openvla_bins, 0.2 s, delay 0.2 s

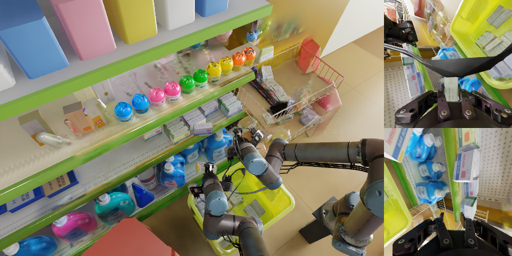R 221 39 1196, -6 -33 94, -18 -92 -34, 46. L 68 200 1153, -8 -24 97, -14 96 23, 35. Camera 1584, 0 -58 -81

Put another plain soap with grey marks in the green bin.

120 118 135 128 128 127 135 128 128 128 128 128 128 0
